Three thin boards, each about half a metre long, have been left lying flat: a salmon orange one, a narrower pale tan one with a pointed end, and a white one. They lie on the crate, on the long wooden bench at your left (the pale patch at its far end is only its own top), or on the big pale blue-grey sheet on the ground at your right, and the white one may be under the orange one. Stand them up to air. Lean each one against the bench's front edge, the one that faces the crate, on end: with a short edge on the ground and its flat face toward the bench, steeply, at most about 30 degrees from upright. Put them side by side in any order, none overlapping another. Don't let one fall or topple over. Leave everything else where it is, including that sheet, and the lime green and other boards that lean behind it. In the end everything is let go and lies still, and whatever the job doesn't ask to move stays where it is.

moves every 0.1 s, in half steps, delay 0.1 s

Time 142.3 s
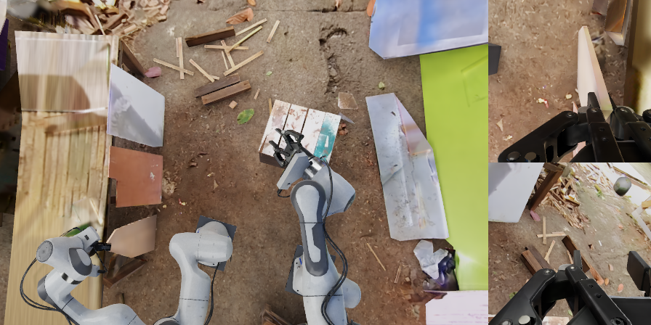C584 R512768300436538567542444571050e550730141 L333829190511599488401511504010e417773123

L462526500497500482491
L473520496496500486491
L484514490494502491491
L492510485495502493491
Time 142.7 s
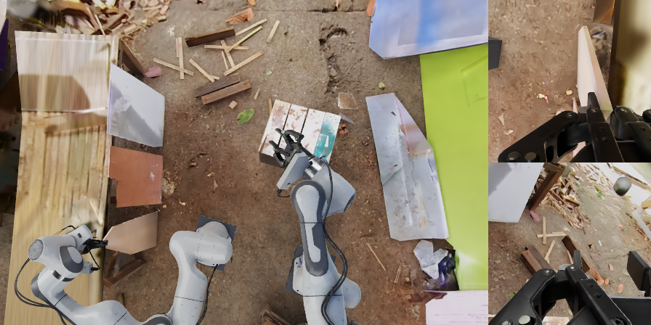C584 R512768300436538567542444571050e550730141 L328833193517598490402517503010e409774126

L495512483495502493491
L495514483495502493491
L494516485495502493491
L498516486493502493491
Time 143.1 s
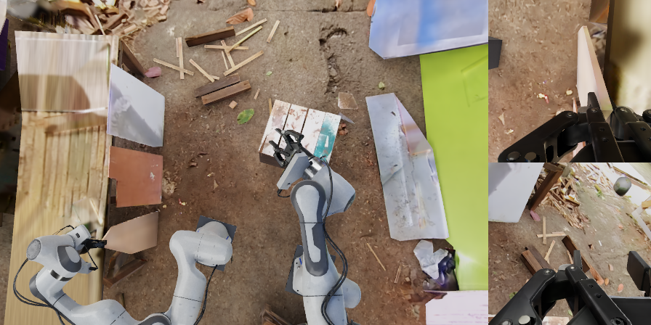C584 R512768300436538567542444571050e550730141 L326834193518598491402519504010e407774127

L502516486493502495491
L503514483493502495519
L505514481493502495519
L505514481493502495518
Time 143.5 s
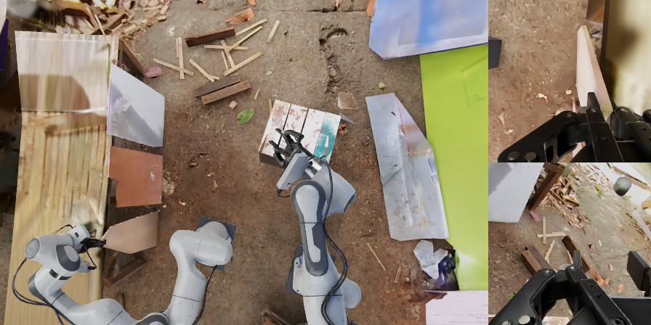C584 R512768300436538567542444571050e550730141 L325835193518598490402519504015e406774127

L505510483495502495509
L506506487495502497500
L505500491
L505500493
